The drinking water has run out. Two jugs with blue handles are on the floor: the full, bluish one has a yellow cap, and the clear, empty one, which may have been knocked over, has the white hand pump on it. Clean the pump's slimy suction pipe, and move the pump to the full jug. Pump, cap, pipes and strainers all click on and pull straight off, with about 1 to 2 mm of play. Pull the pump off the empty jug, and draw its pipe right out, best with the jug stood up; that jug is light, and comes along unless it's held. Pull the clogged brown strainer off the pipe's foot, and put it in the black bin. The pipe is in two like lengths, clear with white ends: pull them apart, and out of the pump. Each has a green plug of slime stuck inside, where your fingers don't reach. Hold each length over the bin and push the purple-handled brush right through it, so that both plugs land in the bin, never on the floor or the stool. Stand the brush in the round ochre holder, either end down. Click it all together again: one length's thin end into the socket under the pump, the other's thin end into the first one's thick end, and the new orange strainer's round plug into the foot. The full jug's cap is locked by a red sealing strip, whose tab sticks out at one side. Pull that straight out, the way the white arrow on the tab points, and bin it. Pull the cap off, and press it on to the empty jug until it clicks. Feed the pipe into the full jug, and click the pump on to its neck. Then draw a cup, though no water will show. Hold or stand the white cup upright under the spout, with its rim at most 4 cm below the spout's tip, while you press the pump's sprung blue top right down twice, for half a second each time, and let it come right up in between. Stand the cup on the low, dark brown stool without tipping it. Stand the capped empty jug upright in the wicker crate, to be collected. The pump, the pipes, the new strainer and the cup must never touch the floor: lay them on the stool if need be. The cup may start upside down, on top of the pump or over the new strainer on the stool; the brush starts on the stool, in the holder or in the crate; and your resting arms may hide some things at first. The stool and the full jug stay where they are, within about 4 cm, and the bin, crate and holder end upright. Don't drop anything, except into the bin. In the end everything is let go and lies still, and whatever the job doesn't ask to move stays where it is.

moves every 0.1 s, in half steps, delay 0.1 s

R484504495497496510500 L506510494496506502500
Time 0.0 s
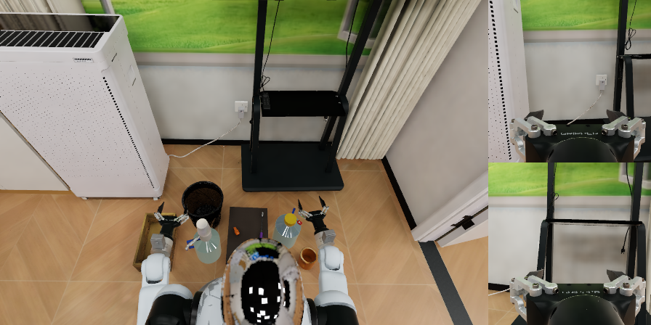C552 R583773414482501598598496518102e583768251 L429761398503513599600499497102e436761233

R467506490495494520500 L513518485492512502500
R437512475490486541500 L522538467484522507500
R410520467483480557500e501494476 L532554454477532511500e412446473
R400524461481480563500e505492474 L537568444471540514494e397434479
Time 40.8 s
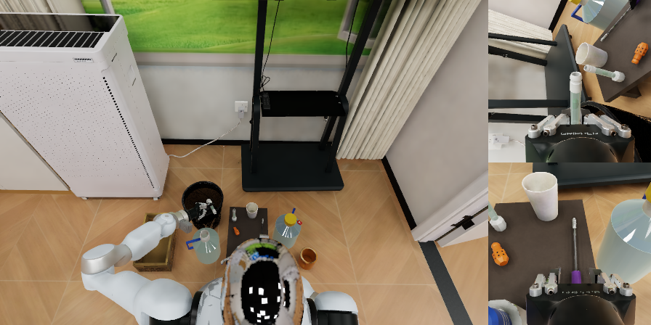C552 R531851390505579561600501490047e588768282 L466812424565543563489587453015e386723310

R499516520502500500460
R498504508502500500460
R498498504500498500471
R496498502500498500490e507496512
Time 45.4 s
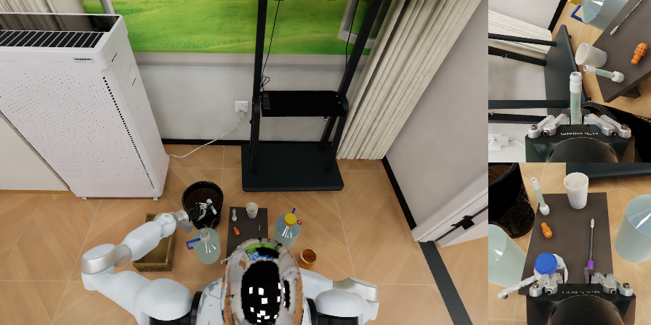C552 R520829364490583555600509504033e611754295 L466812424565543563488587452015e386723310

R531560482507508488505
R519540485504504492500e485518475
R506516494e489512481
R500508492
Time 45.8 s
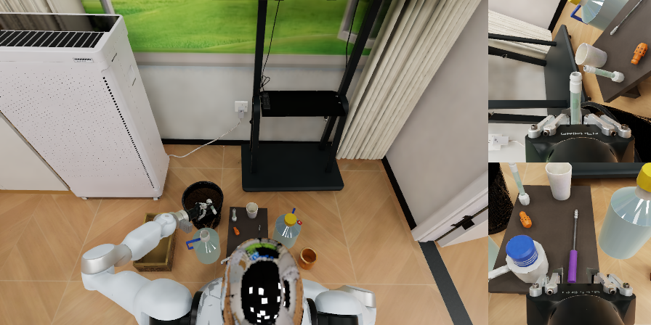C552 R527841362500580559600501499039e609757290 L466812424565543563488587452015e386723310

R496500498
R496500500
hold
hold
hold
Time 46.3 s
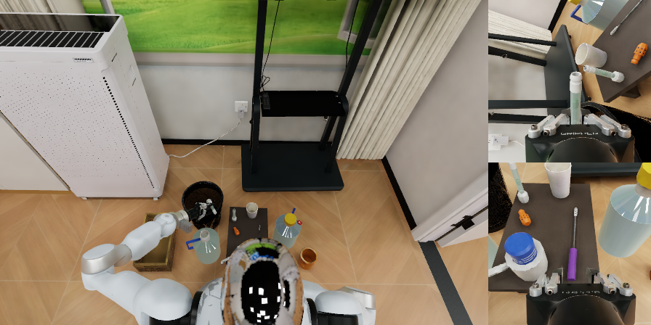C552 R526841362500580559600501499039e608758289 L466812424565543563488587452015e386723310

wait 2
R498514508
R499526518
R502538532
R502546544
R504536538
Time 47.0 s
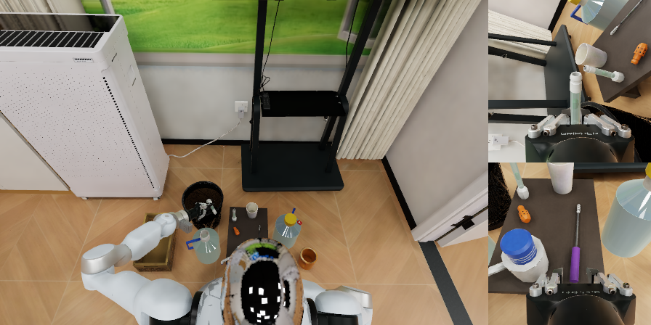C552 R525848366499581559600501500039e605759291 L466812424565543563488587452015e386723310

R507524528
R503516518
R503512514e488508499
R501512510e488508497
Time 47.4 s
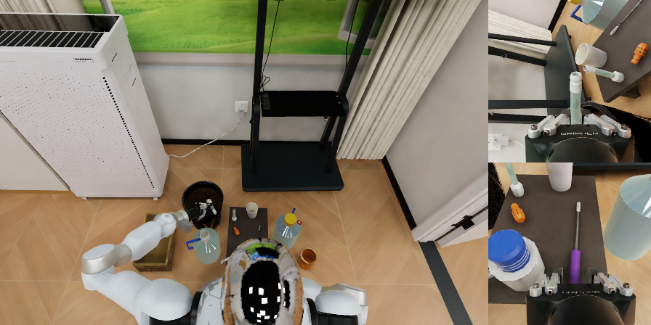C552 R526852370500581559600501500039e603760292 L466812424565543563488587452015e386723310

R502514506
R502510502
R502504500
R504504498
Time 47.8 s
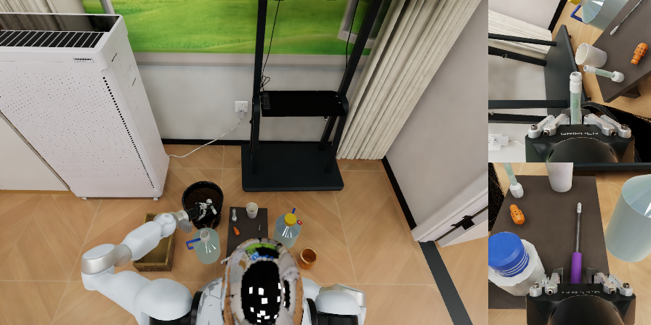C552 R525853371500580560600501499039e602761292 L466812424565543563488587452015e386723310

R504504500
R504504500
R504504498
R504504498
R504504498
R502502498
hold
R502502500498502498467
R502504500498502498467
R500502500500502500478
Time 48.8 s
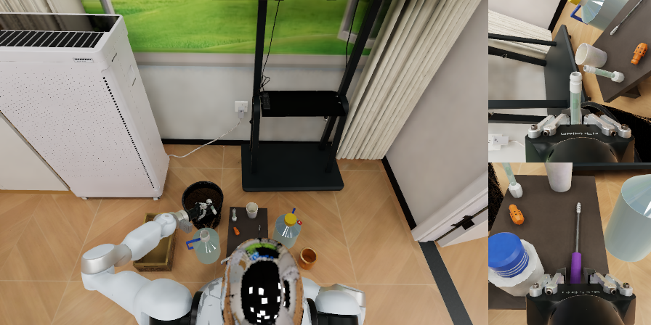C552 R525853371500580559600501499022e601761292 L466812424565543563488587452015e386723310

R506502500500500500492
R506502500500500500492
R504500500500500500492
R504486498
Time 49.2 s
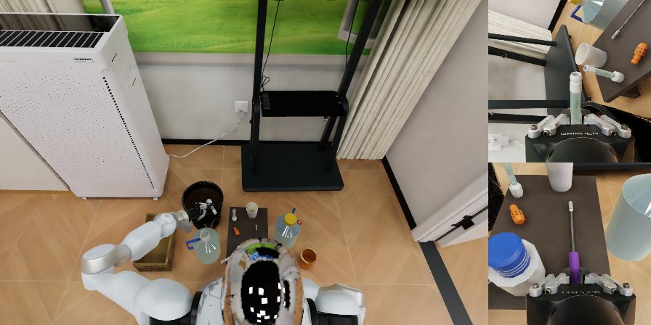C552 R525854371500580559600501499016e601761292 L466812424565543563488587452015e386723310

R504470498
R496462502
R494462506
R496476508
